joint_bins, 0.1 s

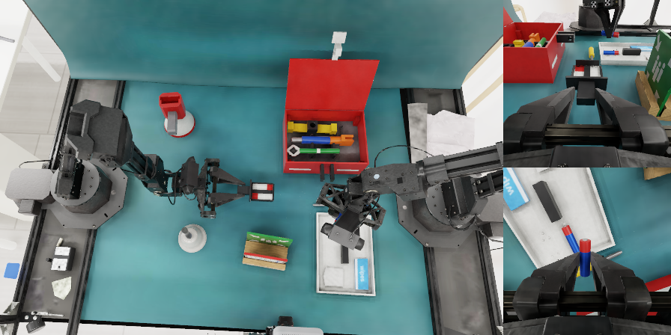R joints 3 -9 47 10 48 -69, -45 -202 82, -13 8 -99, 39 92 2, 12. L joints 3 28 59 2 -80 0, 14 53 71, 2 -99 -12, -100 -2 -1, 21. Camera -254 9 988, 34 2 -94, 5 -100 0

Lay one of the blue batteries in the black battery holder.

126 136 114 124 127 157 0 128 128 128 128 128 128 24
